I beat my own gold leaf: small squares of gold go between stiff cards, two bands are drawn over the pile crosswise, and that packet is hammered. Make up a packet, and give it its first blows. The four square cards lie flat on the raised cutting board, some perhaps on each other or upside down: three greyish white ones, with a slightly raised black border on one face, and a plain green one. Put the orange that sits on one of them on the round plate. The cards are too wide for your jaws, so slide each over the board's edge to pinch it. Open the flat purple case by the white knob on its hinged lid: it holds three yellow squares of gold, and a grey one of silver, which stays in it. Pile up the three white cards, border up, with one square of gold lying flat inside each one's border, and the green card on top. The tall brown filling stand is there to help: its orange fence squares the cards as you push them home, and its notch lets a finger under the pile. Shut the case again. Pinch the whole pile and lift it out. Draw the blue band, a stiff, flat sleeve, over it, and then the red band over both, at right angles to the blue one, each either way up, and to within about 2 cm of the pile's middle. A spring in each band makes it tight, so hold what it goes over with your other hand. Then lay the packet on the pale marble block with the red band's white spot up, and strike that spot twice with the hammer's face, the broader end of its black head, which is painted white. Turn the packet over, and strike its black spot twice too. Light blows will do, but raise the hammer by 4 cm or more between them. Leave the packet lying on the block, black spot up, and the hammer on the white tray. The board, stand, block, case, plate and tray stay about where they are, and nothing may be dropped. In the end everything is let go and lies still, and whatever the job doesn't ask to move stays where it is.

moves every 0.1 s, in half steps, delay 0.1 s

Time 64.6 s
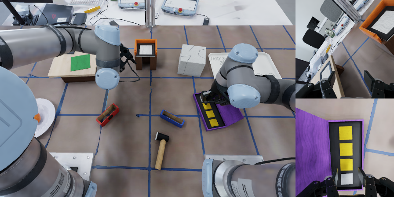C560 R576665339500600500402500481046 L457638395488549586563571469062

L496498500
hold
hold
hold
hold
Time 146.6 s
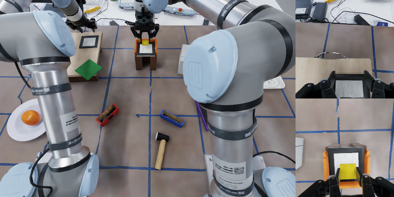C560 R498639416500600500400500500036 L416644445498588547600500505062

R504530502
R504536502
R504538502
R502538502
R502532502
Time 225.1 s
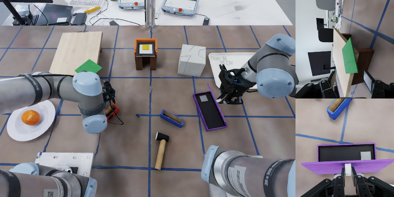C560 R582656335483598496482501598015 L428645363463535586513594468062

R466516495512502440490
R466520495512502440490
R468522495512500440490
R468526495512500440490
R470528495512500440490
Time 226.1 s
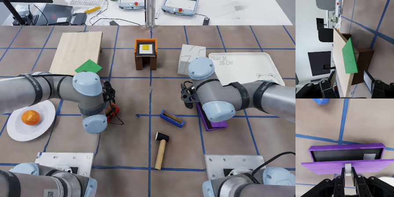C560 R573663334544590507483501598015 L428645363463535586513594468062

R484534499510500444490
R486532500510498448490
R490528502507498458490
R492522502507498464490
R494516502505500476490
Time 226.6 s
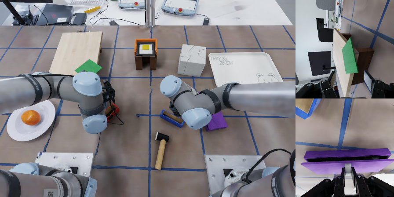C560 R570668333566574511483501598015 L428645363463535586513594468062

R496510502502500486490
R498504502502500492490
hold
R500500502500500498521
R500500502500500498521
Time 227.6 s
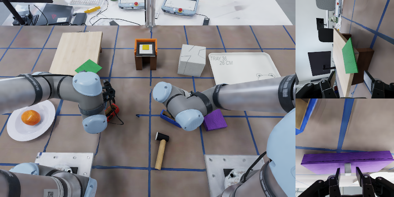C560 R570670333572568513483500598036 L428645363463535586513594468062

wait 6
R498498500
R496496500
R488490498
R482482497
R476476497
R474472497
R474468497500500500524
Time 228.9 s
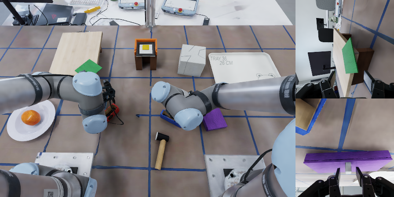C560 R568668333572568512483501598036 L428645363463535586513594468062

R476466499500500500524
R480462499500500500524
R484460499500500500524
R486458500500500500516
R488458500
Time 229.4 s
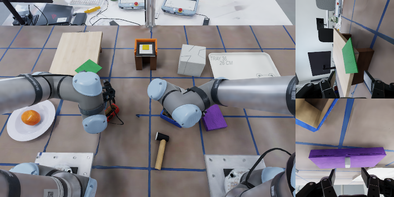C560 R565663332573568512482501598059 L428645363463535586513594468062

R492464500
R494472500
R496480502
R496488502
R496492502
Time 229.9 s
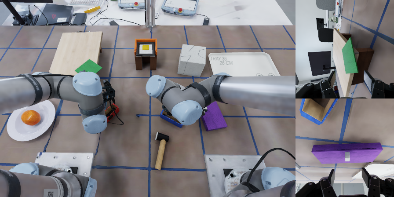C560 R564658332573568512482501598060 L428645363463535586513594468062

R498496502
hold
hold
hold
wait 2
L500502500504500500474
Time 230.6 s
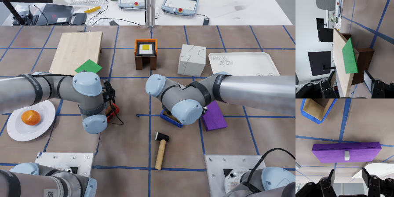C560 R564658332573568512482501598060 L428645363463535586513594468062

L500506500510500502474
L500516502522500509474
L500524502534500513490
L500530502543500517485
L500534500549500522500
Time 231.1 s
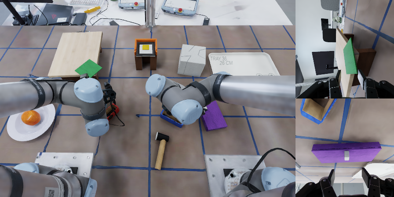C560 R564658332573568512482501598060 L428647364463526589511596476037

L496530504545500519500
L494526508539500517500
L489518516526500511500
L487512524516500507500
L485508530508500504500
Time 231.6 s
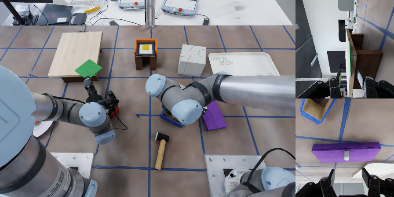C560 R564657332572568512482501598060 L428651365461503592502600497036

L485506532
L487504532
L489502530
L491502524
L493502520
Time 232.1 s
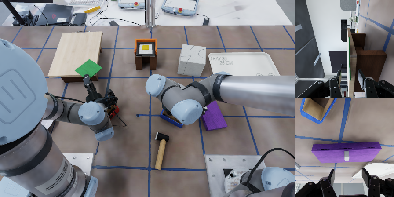C560 R564658332573568512483501598060 L426652369461500592500600500036

L496502514500500500464
L498502508500500500464
L498502506500500500464
hold
L500500502500500500474
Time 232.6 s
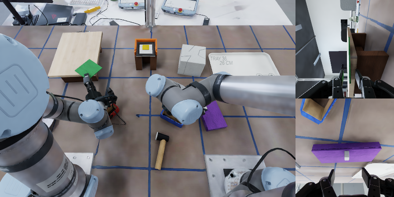C560 R564658332573568512483501598060 L425652371461500592500600500019

L500500502500500500488
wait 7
L500496500
L500494500
L500486500
L500478500
L500468500
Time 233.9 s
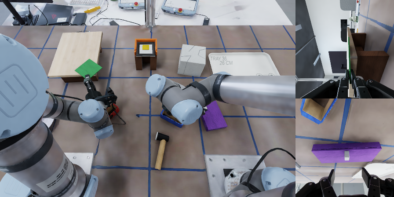C560 R564658332573568512482501598060 L425651371461500592500600500003

L500464498
L502460496
L502460494
L504460492
L506462490
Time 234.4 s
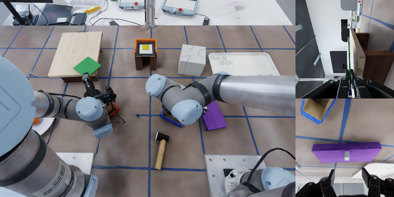C560 R564658332573568512482501598060 L425647371461500592500600500003

L504468490
L504474492
L502482494
L502488496
L502492498
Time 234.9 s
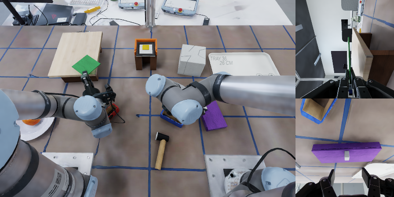C560 R564658332573568512482501598060 L425643370461500592500600500003

L502494500
L502496500
hold
hold
hold
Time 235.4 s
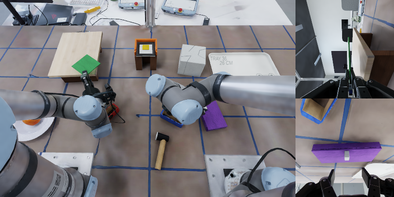C560 R564658332573568512482501598060 L426642370461500592500600500003

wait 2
L506500504500504500497
L524500513500510500497
L551500528500522500497
L583498543500536500497
L618500554500550500497
L650500557498562500497
L676500556498570500497
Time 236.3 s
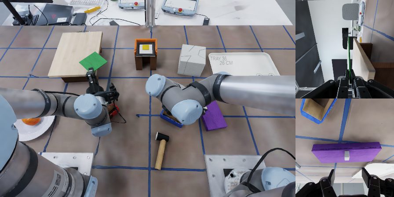C560 R564658332573568512482501598060 L435641374474500597500600500003

L695500546498578500497
L707500533498582500497
L708500517500584500497
L702500500500582500497
L685500486500576500497
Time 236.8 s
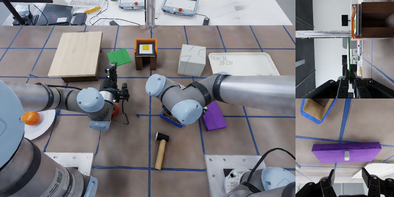C560 R564658332573568512482501598060 L463640381514500599500600500003

L663502477498568500497
L633502474498556500497
L597502477498542500497
L563502482498528500497
L534504489498516500497
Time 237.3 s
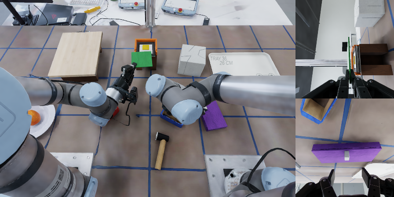C560 R564658332573568512482501598060 L486640379545500589500600500003

L518504493500508500497
L508504496
L504504498
L502504498
L500504498
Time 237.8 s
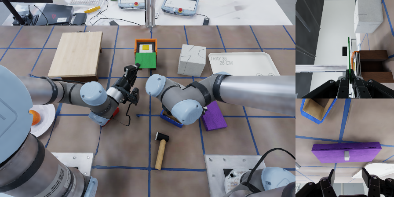C560 R564658332573568512482501598060 L490640378550500587500600500003

hold
hold
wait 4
R500502496502502504500
R498508486502508512500
R497518472503518526500
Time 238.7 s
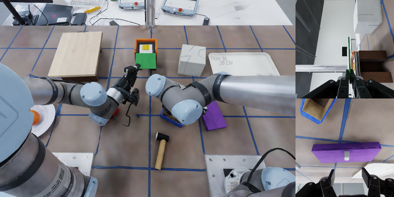C560 R564658332572568512483501598060 L490641378550500587500600500003

R491528456505530542500
R482536443508542558500
R466540437512552572500
R446538438515558585500
R424530444517560593500
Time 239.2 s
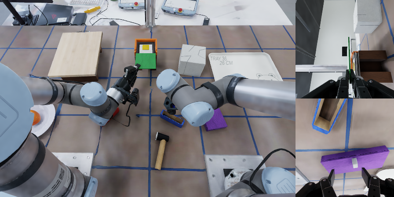C560 R562662326556583504500495600060 L490641378550500587500600500003

R403516455521560599500
R389500468523556603500
R383480480525552601500
R382464492527546597500
R390452500527540589500
